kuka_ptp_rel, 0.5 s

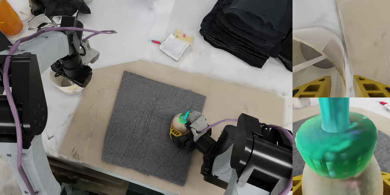R joints -6 136 32 66 -57 -32, 351 -72 34, 52 79 -33, 83 -55 -1, 63. L joints 15 122 83 -47 -6 27, 386 297 82, 3 12 -99, -19 -97 -13, 26. Camera 101 -26 777, 38 11 -92, 28 -96 0

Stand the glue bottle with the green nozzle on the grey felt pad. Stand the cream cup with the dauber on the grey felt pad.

R: GRIP(58.4)
L: PTP_REL {A1 0.04, A2 0.27, A3 0.20, A4 -0.15, A5 0.20, A6 0.06}
L: GRIP(0.1)
